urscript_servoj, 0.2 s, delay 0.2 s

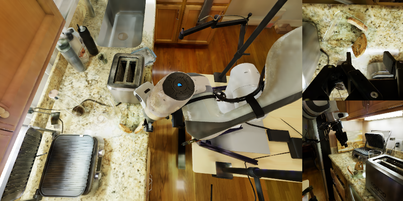R joints 1 -29 18 -153 2 140 15, 420 126 256, 26 -5 -96, -3 100 -6, 56. Camera 380 305 859, 3 -40 -91, -100 -8 0
servoj([0.0247, -0.5056, 0.3214, -2.6657, 0.0312, 2.4394, 0.2617])
rq_move(92)

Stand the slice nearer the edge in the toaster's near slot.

servoj([0.0734, -0.3690, 0.2643, -2.6678, -0.0236, 2.5176, -0.0729])
rq_move(173)
